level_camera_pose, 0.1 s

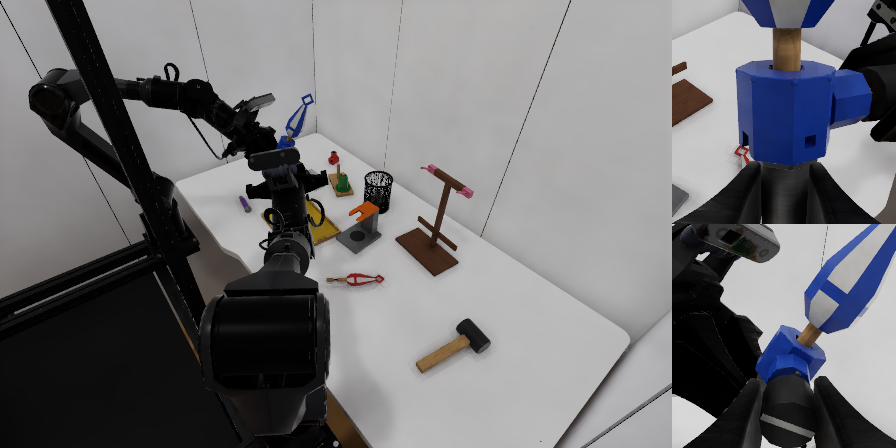R -95 361 589, -14 -10 98, 98 -13 13, 22. L -116 391 639, 80 41 -45, -40 -19 -90, 18. Camera 696, 0 67 75, 100 0 0
R476590397486490598598487513022 L471598410580541455460481410018

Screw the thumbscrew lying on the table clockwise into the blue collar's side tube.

R476590397485490598598485513040 L471598409579541455460480411000
